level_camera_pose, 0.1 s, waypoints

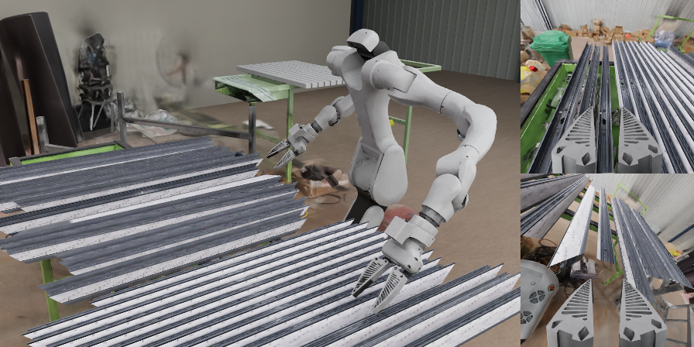R 59 785 2311, -77 63 -6, -45 -47 76, 66. L 259 729 1104, -63 70 -34, -54 -8 84, 60. Camera 955, 0 34 94, 100 0 0
R515696828423563494455453576066 L565682526437570466446492584060

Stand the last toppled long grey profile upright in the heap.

R523699823418556507458431559067 L565682526437570467446491584061
